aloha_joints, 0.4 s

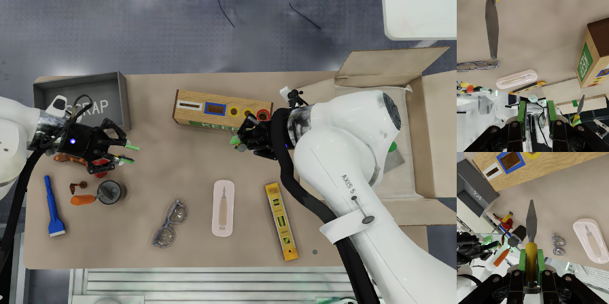R joints 44 12 -22 -106 58 118 29, 550 -14 195, -5 72 -69, -58 -58 -57, 16. L joints 11 6 -9 -115 -46 101 -44, 522 254 163, -17 -71 -68, 93 -35 13, 30. Camera 445 -2 904, 11 1 -99, 1 -100 -1
[0.200, 0.102, -0.156, -2.011, -0.794, 1.758, -0.763, 0.34, 0.760, 0.201, -0.390, -1.857, 1.013, 2.067, 0.505, 0.18]

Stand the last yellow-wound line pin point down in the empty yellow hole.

[0.228, 0.062, -0.105, -2.047, -0.709, 1.808, -0.868, 0.34, 0.713, 0.351, -0.404, -1.640, 0.990, 1.914, 0.753, 0.00]
